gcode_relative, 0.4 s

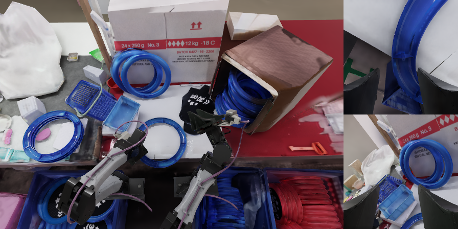R 228 -162 369, 88 39 28, 48 -69 -55, 56. L 148 107 40, 27 7 -96, 61 -79 12, 56. Camera -122 -49 995, 48 -2 -88, -3 -100 1

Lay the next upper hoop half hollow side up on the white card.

T1 G91 G1 X-0.2 Y0.7 Z-0.9 A0.1 B0.1 C0.3 S56.5
T2 G91 G1 X1.2 Y17.5 Z73.3 A0.0 B-0.3 C0.0 S56.3
